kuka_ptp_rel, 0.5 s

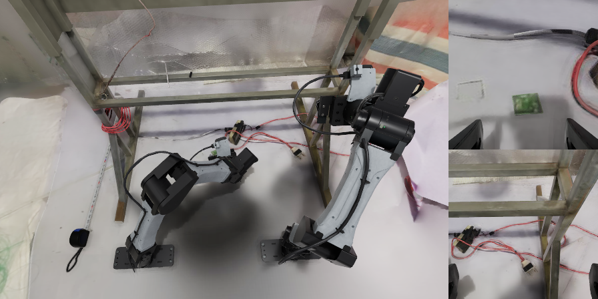R joints -31 76 113 -76 -25 -19, 285 -339 440, 82 0 -57, 0 -100 0, 98. L joints -53 122 74 -19 -54 -60, 373 -14 53, 78 31 -54, 35 -94 -3, 60. Camera -138 -32 927, 52 -1 -85, -4 -100 -2

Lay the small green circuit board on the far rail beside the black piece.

R: GRIP(98.2)
L: PTP_REL {A1 0.61, A2 -0.30, A3 0.82, A4 0.04, A5 1.92, A6 -0.07}
L: GRIP(61.3)
